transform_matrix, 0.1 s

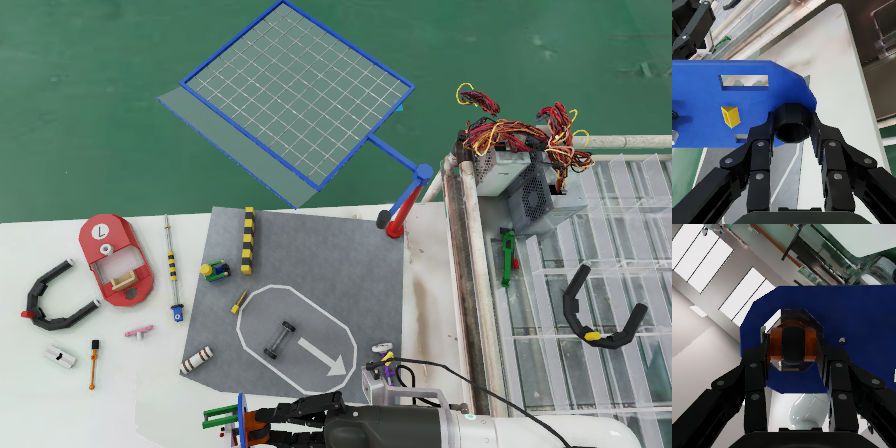R 375 95 287, 1 99 -17, -74 -11 -66, 36. L 256 124 193, 41 -85 -34, -74 -10 -66, 29. Camera 447 23 918, 34 -3 -94, 3 -100 4
right matrix: 0.670 -0.742 0.013 0.375 -0.136 -0.105 0.985 0.095 -0.730 -0.662 -0.171 0.287; gripper: 0.036
left matrix: -0.526 -0.745 0.411 0.256 -0.521 -0.100 -0.848 0.124 0.673 -0.660 -0.335 0.193; gripper: 0.029

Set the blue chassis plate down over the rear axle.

right matrix: 0.670 -0.742 0.013 0.373 -0.136 -0.105 0.985 0.102 -0.729 -0.662 -0.172 0.287; gripper: 0.000
left matrix: -0.526 -0.745 0.411 0.256 -0.521 -0.100 -0.848 0.124 0.672 -0.660 -0.336 0.192; gripper: 0.000
